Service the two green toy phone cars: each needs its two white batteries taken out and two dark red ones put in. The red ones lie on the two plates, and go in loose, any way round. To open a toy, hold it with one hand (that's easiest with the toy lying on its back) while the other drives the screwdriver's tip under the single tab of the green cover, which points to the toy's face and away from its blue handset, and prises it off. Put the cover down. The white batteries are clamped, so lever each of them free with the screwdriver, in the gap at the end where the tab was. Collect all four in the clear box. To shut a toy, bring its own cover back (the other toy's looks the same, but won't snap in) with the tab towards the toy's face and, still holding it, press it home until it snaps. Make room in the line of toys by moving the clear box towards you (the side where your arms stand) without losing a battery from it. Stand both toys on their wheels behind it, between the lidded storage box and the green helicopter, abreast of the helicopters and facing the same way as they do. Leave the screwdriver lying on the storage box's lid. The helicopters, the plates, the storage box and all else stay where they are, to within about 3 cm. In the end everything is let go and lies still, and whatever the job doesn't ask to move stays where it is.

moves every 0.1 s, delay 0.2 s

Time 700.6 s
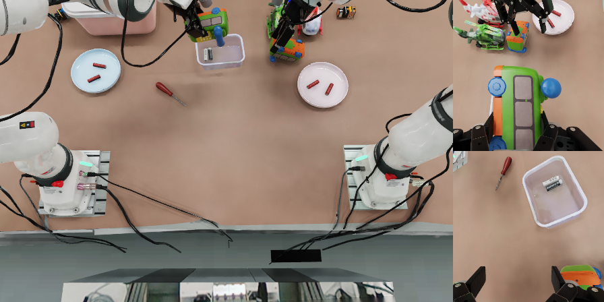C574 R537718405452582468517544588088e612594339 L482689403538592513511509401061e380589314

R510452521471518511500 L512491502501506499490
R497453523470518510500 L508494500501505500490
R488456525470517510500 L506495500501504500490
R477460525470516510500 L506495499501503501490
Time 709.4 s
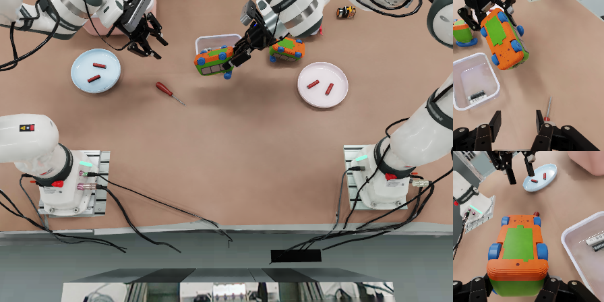C574 R495721388424561477511547588061e601598343 L443718398559578476461501408052e371591327

R508525488522494497490 L470553501493516490500
R507522491518496498490 L476544502495514491500
R506521493515497498490 L484532502496512493500
R505521493513497497490 L489522502498510494500
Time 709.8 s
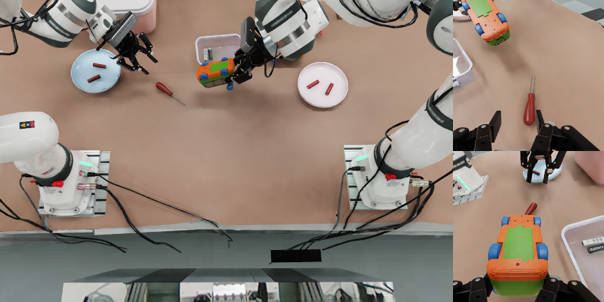C574 R496729384427567489505522597061e599598340 L430737396561569462448499415052e364598348

R505522493511497497490 L494512502499507496500
R504522492510497497490 L496506501500506497500
R503522493510497497490 L497502500500505498500
R503522494510497497490 L497501500500504498500
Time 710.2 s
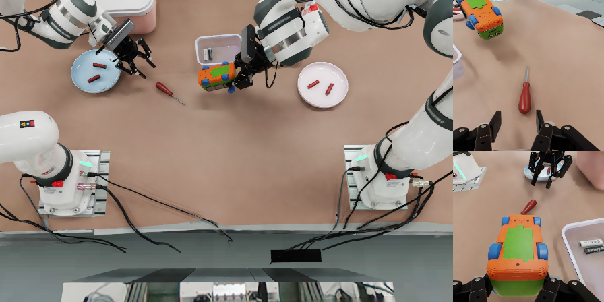C574 R497732383427568495503511599061e597598340 L427744396562565456443499418052e360604358

R503526495509498497490 L497501500500504499500
R502531497507499497490 L497501499500504499500
R502534499505499497490 L497502500500503499500
R501535502504499497490 L499502500
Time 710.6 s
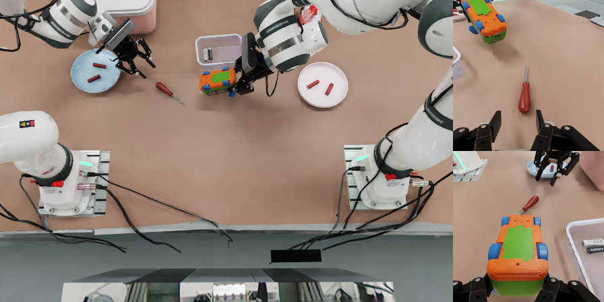C574 R497736381427569498501504600061e595600341 L427744396561565455442499419052e360605358

R501531503503500497490 L500502500
R500526503503500498490e480512505 Le492504504
R500519501503500498490e484508500 Le493502503
R499512500503499499490
